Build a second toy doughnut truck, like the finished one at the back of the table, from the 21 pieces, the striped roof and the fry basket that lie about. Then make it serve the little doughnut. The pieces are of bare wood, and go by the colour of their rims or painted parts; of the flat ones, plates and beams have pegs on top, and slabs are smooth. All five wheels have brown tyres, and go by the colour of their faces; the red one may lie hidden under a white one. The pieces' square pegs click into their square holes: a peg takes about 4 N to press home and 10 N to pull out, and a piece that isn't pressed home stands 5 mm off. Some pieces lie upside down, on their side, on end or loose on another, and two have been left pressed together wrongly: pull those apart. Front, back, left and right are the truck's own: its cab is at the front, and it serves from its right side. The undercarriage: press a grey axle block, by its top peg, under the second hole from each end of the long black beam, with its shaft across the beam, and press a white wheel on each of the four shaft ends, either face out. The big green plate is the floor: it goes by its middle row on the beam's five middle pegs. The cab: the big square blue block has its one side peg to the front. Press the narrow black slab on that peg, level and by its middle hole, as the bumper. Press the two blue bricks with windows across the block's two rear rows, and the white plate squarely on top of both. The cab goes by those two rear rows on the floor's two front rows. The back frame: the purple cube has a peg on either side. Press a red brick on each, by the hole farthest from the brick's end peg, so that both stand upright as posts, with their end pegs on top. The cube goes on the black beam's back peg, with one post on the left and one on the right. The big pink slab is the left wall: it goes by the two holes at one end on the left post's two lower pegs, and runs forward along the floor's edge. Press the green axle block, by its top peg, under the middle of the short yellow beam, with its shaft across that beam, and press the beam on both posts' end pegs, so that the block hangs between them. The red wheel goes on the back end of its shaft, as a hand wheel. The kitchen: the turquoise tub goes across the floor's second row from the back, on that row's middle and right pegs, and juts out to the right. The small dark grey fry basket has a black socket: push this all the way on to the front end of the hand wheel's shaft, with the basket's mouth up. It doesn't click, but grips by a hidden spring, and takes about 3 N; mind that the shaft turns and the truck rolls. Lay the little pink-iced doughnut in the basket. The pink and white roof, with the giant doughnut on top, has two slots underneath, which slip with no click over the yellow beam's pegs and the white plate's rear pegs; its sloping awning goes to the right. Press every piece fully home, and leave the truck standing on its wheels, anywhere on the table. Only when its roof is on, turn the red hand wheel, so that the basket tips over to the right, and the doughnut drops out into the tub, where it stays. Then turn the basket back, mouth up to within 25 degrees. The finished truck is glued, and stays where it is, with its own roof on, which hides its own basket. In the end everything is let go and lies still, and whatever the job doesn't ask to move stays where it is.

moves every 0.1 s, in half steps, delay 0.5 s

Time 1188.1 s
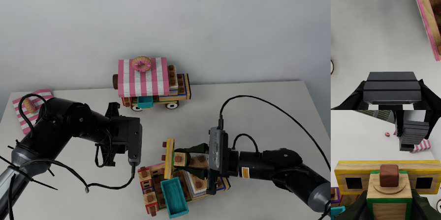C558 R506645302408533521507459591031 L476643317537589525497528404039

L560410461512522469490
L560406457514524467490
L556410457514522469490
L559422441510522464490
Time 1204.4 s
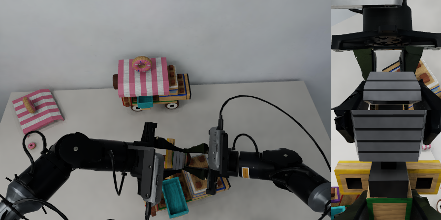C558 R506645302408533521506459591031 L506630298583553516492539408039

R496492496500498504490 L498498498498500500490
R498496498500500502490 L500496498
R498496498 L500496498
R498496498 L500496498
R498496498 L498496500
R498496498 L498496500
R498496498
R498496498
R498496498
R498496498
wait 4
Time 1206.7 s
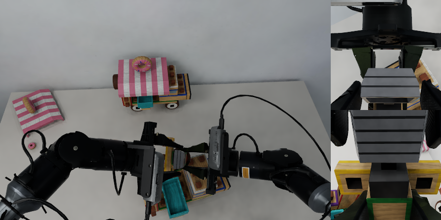C558 R506644302408532522507459591031 L506630298583553515493538408051

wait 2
L494498500
L488494501
L478488499
L468482494
L468478492502502498500
L470478490
L478482493
L484484493
R508490494506504500490 L484472503510502503510
R519478489514508501490 L479458511516500507510
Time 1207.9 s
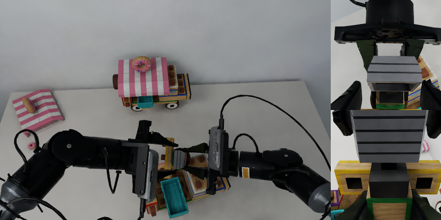C558 R506644302408532522507459591031 L502629298583554516494537407051

R529464480522514501490 L469438522521494511525
R537456478528518501490 L458428528523488513520
R539460480528520501490 L458428528521486511510
R545454474530524506490 L461424516510480503520
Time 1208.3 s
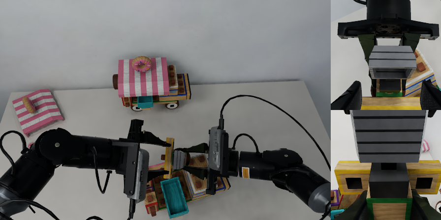C558 R506644302408532522507459591031 L499627298583554515493537407056

R552448467532526510490 L464418504498474492520
R550440459525528521490 L481432489485476481510
R544436456516526531490 L495452478475482475500
R529454476507520526490 L503474480481490479500
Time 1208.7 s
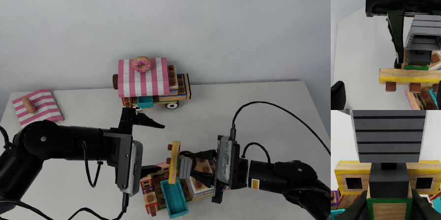C558 R511637296409526532513446583031 L493616303578557526494547412084

R517458483492512530490 L509476476477492477500
R511460487482508535490 L514480471473492473500
R505458486474504541490 L514480467468490468500
R501458486470500540490 L514478467466490466500
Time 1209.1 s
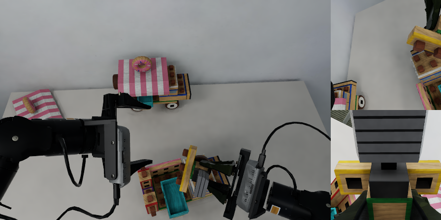C558 R517628287411510544527435571031 L490608302579553531509540409099

R501462490466498540490 L514474471464492466500
R500466492464496538490 L513472473464492466500
R502470492464496536490 L512470471464492466500
R502470492462496534490 L510472470464494466500
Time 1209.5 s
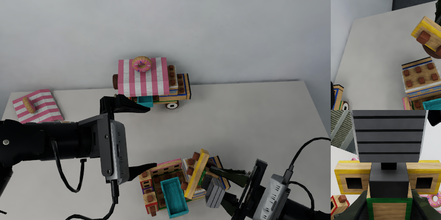C558 R518622284411499545538444574031 L492606298583548528516526405099

R504474492462494534490 L508470470464494466500
R504476494460494532490 L507470472464494466500
R504480494460494532490 L505470472462496466500
R504480492460492530490 L505470474462496466500
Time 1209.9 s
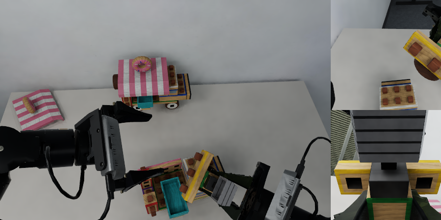C558 R517615280410487542544470585031 L494602294590537523525500403099

R506486494458492528490 L503474476462496468500
R506488496458492528490 L503478474460496470500
R504492494457490526490 L505486474459496474500
R504494496457490526490 L505492472457496478500
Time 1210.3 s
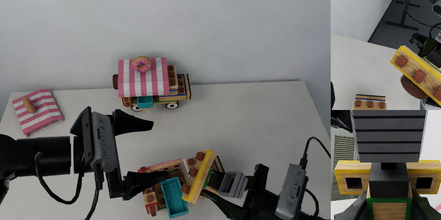C558 R516611278411480540542496591031 L496598290595525520526475407099

R504496496457490524490 L507502474457496482500
R502498496457490522490 L509508472455496484500
R502500496457490520490 L509512474457496486500
R502502496455488520490 L507514474457494486500
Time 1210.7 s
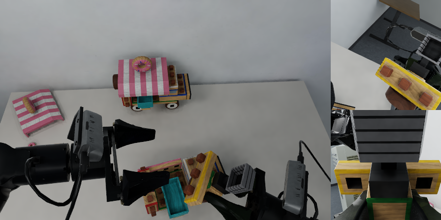C558 R517609276412476540536518591031 L496596286597516518523454415099

R500506496455488520490 L513512481467494488500
R500508494455488518490 L519508487474496491500
R498510494455488516490 L520502495486496495500
R498510494455488514490 L518498501494496496500
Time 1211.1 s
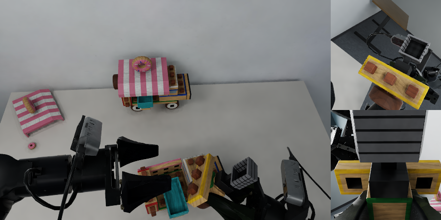C558 R517608275412474540526543586031 L498598282598513515520432430099

R496508492457486516490 L512496503
R497504490459486518490 L506498504
R492490494471488524490 L502500504
R490478497483490527490 L502500504
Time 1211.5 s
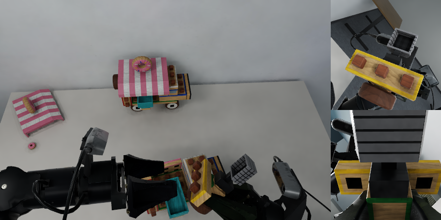C558 R516609274412475539514565574031 L501600279598512515518420443099

R488470501495494528490 L502500504
R492474502501496520490 L502500504
R492478502503498516490 L502500504
R490482501503500516490 L502500504
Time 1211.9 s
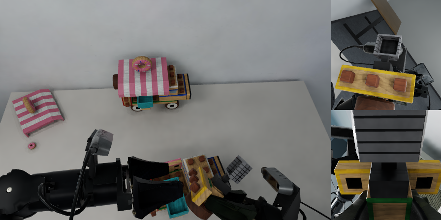C558 R516610273411475538502581558031 L502600279598511516518420443099

R488482503505500516490
R492484506505502514490
R494484504507502512490
R494486502509500513490
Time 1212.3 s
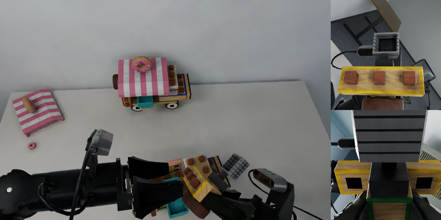C558 R514606273414465536490583555031 L502600279598511516518419444099

R496490502508500508490
R498492498504500506490
R500496498
hold
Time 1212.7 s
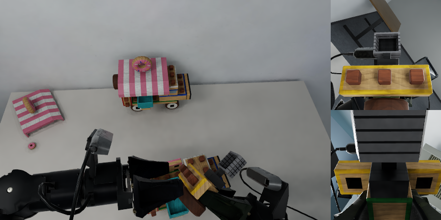C558 R512605274416459536485581556031 L502600279598510517518419444099

hold
hold
hold
L502500500
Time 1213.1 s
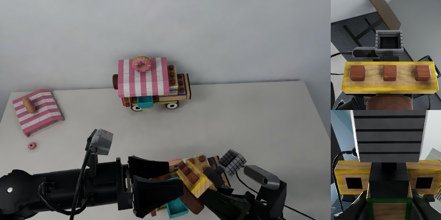C558 R512603274418455535482579558031 L502600279598510517518420443099

L506500500
L512502503500502500500
L514500503
L518500505
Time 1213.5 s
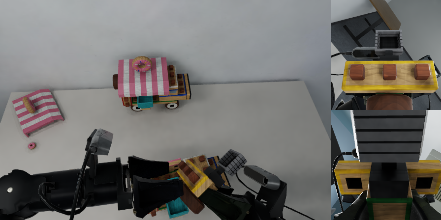C558 R512604274418455536482579558031 L502600279598510517518420443099

L518496505500502500500
L518494505
L518490503
L512490501
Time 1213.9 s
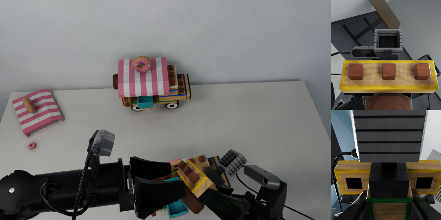C558 R512603274418455536482579559031 L503601279598510515517419443099

L514492499
L516494499
L516496499
L514498497
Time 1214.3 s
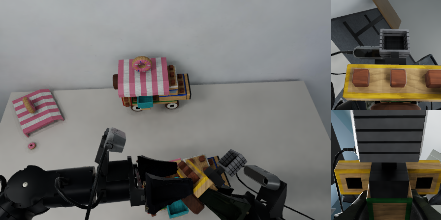C558 R512603274418454536482579559031 L506602280598511515518418445099

L512498495
L512498493
L510498493
L509500490504506500500
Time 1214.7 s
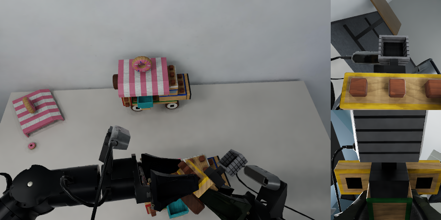C558 R512603274419454536481579559031 L508601281598510517518418445099

L507500490
L507500490
L507502490
L507502490
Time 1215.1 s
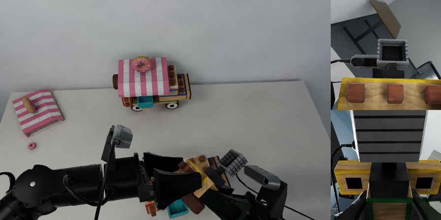C558 R512603274419454536481579559031 L509600282598509518518419445099

L505502490
L504502492
R502496498 L502500494
R502494498 L500500494
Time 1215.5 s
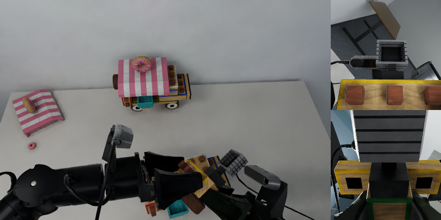C558 R512604274418455536482579558031 L509600281598509517517419444099

R502494498 L500498492
R502494500 L500498494
R502494500 L500498494
R504494500 L500498494
R502494500 L500498494
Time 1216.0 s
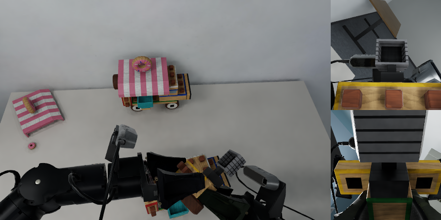C558 R512604274418456536482579558031 L510601282598510517518419444099

R502494500 L500498494
R504494500 L500498494
R504494502 L500498496
R504494502
R502494500
R502494500
R502494500
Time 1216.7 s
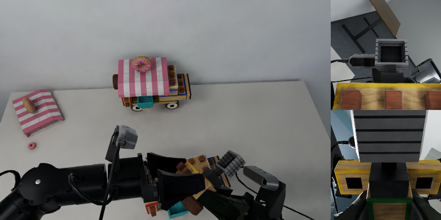C558 R512604274418456535482579558031 L510601281598510516517419444099

R504494502
R504494502
R504494502
R502494500 L500498500500498500460
R502494500 L500498500500498500460
R502494500 L500500500500498500460
R504494502 L500500500500500500460
R504494502 L500500500500500500460
R504494500
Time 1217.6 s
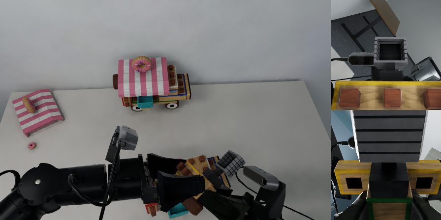C558 R512604274418456535482579558031 L510601281598510515517419444095

R502494500
R502494500
R504494502
R504494502
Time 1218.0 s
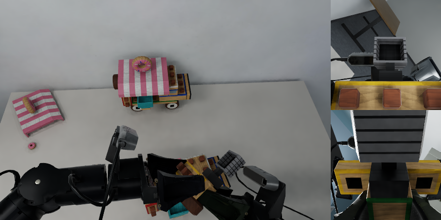C558 R512604274418456535482579558031 L510601281598510515517419444095

R504494500
R502494500
R502494500
R504494502
R504494502
R502494500
R502494500
R504494500
R504494502
R504494502
R502494500
R502494500
R502494500
R504494502
R504494502
R504494500
R502494500
R502494500
R504494502
R504494502
R504494500500500502515
R502494500500500502515
R502494500500500502513
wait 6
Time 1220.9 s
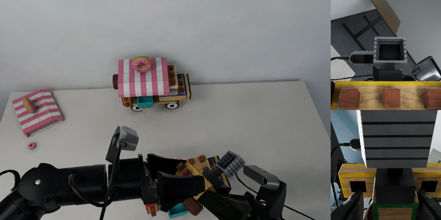C558 R512603274418455535482579559044 L510601281598511515517419443095

hold
R506510498
R510516495
R521522491
R531522488
R531518488
R527518489
R520516493
R514516495
R506514498 L496480508504500498490
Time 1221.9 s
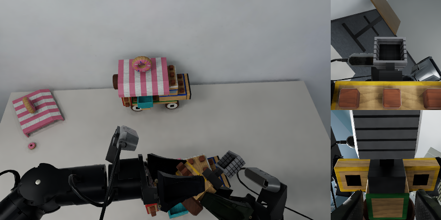C558 R515606272418455535482579559044 L510601281598511515517419444095

R502512498 L491460516508500494490
R500510500 L485466521522502501490
R498510500 L481482523533502512490
R498510500 L481518519539504522490
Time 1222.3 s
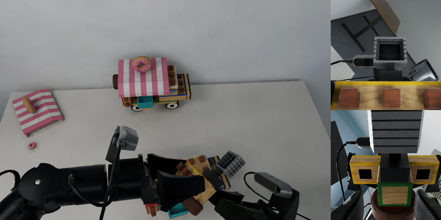C558 R519606271419453535480578559044 L510601281598511515517419444095

R498510500 L483544517540504530490
R498510500 L483560515540506534490
R498510500 L481566515540506536490
R500510500 L477568515540506536490
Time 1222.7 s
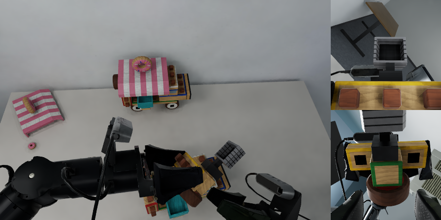C558 R519607271419453535480578559044 L508596284598508516517424437095

R500510500 L475570515538506536490
R498510500 L473574515536508538490
R498510500 L471574514534510538490
R498510500 L467574514534512538490
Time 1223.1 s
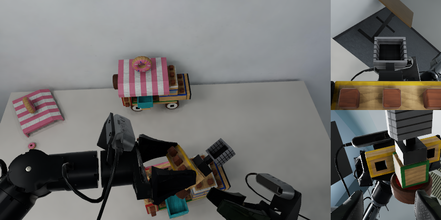C558 R519607271419453535480578559044 L506603286596520517526443422095

R498510502 L463574514532512538490
R500510502 L461574514532512540490
R500510502 L459572512530514540490
R498510500 L457580514524512539490
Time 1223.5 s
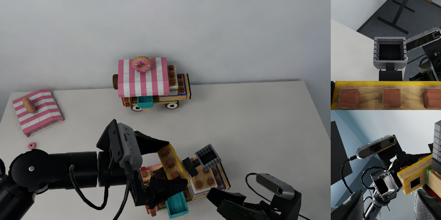C558 R519607271419453535481578559044 L501613289592536519530470410095

R498510500 L457590514518508537490
R498508500 L463582512510506531490
R498508500 L472576508501500522490
R498510500 L477566511497494514490
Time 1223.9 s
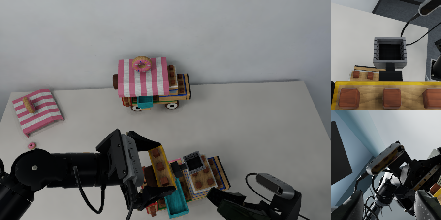C558 R519607271419453535481579559044 L496623291585549520527493404095

R498510500 L481560509493490510490
R498508500 L483552509496490508490
R498510500 L485538509496492506490
R500510502 L490532507498496504490
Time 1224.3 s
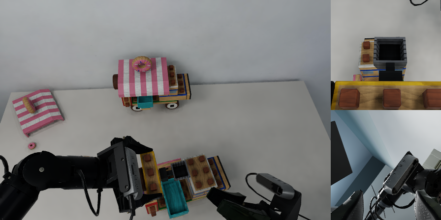C558 R519607271419453535481578559044 L492634291578559519523501403095

R500510502 L492530508
R498510500 L492528508500496504490
R498508500 L492526506
R498508500 L494522506
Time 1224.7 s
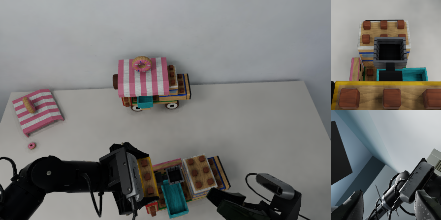C558 R519607271419453535481578559044 L490641291575563520527499404095

R498508500 L494524504
R498508500 L496524504
R498508502 L496520504
R500508502 L496514504
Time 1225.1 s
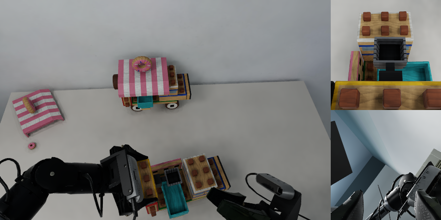C558 R519607271419454535481579559044 L489645292574564520527499404095

R498508500 L496508504
R498508500 L496508504
R498508500 L496508504
R498508500 L496508504
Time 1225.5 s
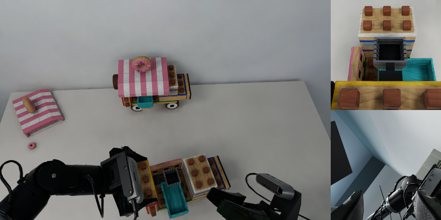C558 R519607271419454535481579559044 L489647292574564521528499404095

R498508500 L496508502
R498508500 L496508502
R498508500 L498506502
R498508500 L498506502
R500508502 L498506502
R500508502 L498506502
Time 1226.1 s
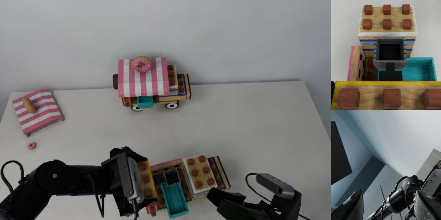C558 R519607271419454535481579559044 L489648292574564521528499404095

R498508500 L496506502
R498508500 L496506502
R498508500 L498506502
R500508502 L498506500
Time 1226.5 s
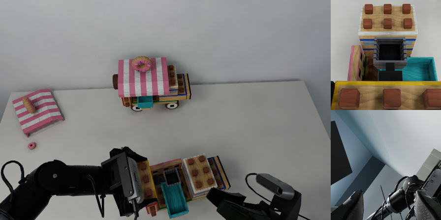C558 R519607271419454535481579559044 L489648292574564521528499404095

R498508500 L498506502
R498508500 L498506502
R498508500 L496506502
R498508500 L496504502
R498508500 L498504502
R498508500 L498504500
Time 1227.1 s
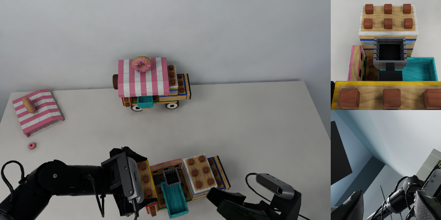C558 R519607271419454535481579559044 L489648292574564521528499404095

R500508500 L498504500
R500508502 L498504502
R498510502 L496504502
R498508500 L496504502
R498508500 L498504500
R498508500 L498504500
